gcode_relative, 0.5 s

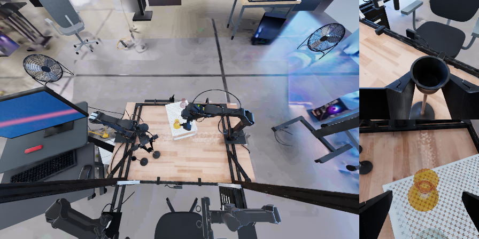R 61 -10 252, 7 71 -70, 99 -10 0, 79. L -165 207 208, -72 -45 -52, -54 84 1, 26. Camera -313 -20 1010, 45 3 -89, 2 -100 -2

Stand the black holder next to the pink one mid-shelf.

T1 G91 G1 X0.0 Y0.0 Z0.0 A0.0 B0.0 C0.0 S79.7
T2 G91 G1 X30.4 Y-6.3 Z39.0 A0.2 B-0.2 C8.1 S0.0
